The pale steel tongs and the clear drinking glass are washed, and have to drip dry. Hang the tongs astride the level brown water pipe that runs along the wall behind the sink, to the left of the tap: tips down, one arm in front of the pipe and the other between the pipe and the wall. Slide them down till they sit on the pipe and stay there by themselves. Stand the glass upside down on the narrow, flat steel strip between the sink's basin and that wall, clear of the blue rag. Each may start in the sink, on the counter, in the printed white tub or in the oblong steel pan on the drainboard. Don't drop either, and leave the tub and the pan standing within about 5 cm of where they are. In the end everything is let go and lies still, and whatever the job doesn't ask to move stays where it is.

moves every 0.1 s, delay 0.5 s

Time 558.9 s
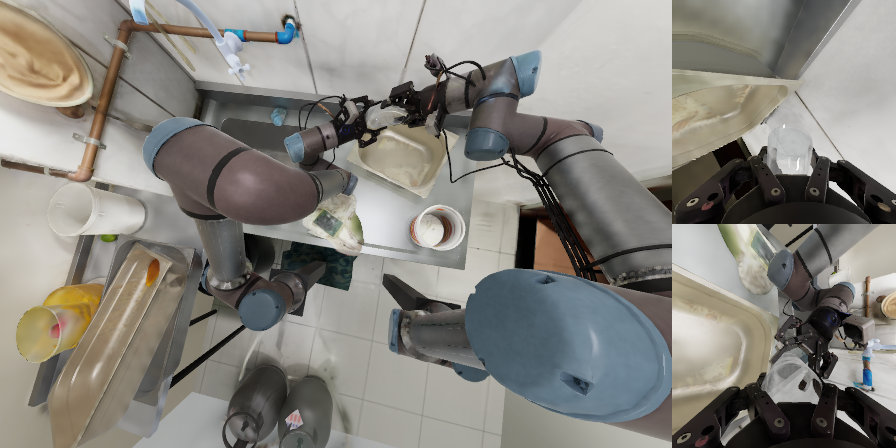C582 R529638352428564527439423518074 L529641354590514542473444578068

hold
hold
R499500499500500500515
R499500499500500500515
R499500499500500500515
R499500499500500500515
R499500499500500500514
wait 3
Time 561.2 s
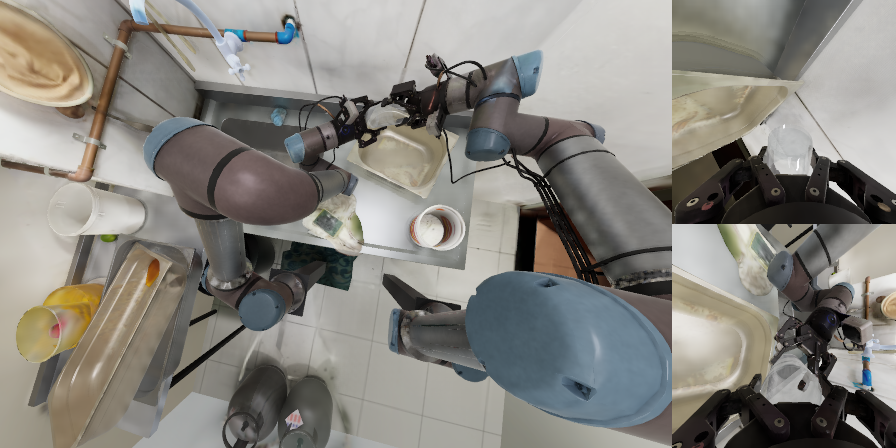C582 R530637351428564527438423518088 L529642354590515542472444578068

R511489497
R511489497
R510490497
R509490498
R508491498
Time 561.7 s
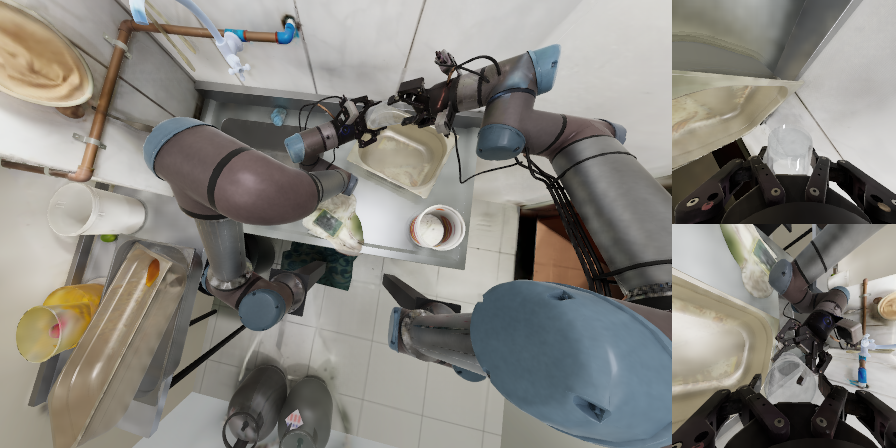C582 R534634350428564527438423518088 L529642354590515542472444578068

R506492499
R506493499
R505493499
R505494499
R505494499
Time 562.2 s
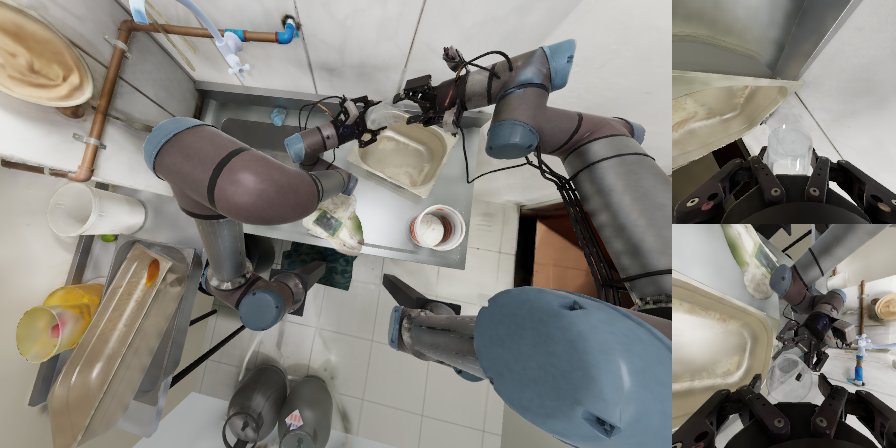C582 R537631349428564527438423518088 L529642354590515542472444578068

R504494499
R504494500
R504495500
R504495500
R503496500
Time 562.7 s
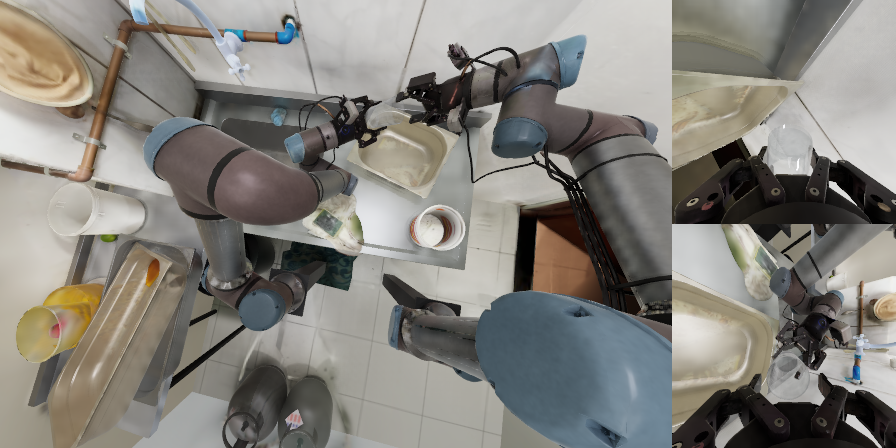C582 R538629348428564527438423518088 L529642354590515542472444578068

R503496500
R503496500
R503496500
R503496500
R503496500
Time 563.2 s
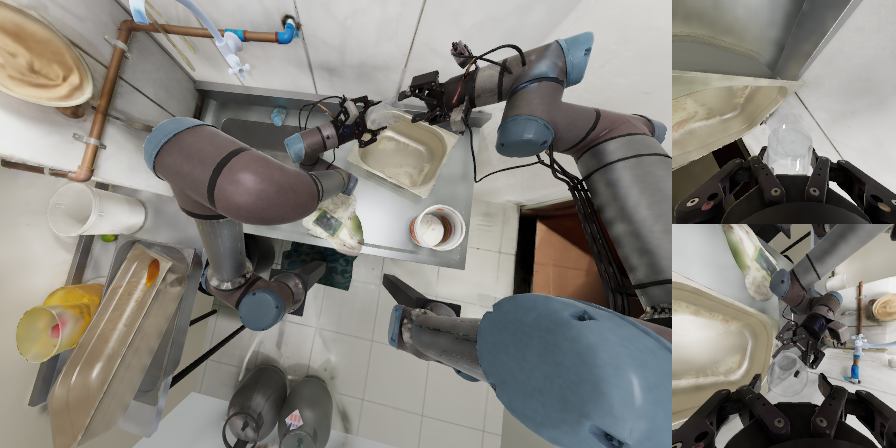C582 R539628348428564527438423518088 L529642354590515542472444578068

R503495500
R503495500
R503495500
R503496500
R502497500
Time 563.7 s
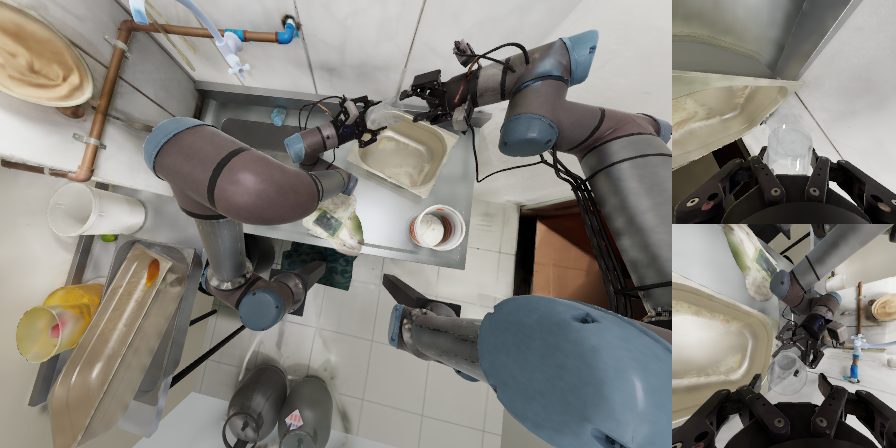C582 R540627348428564527438423518088 L529642354590515542472444578068

R501498500
hold
hold
L499501501
L497502503502500502490
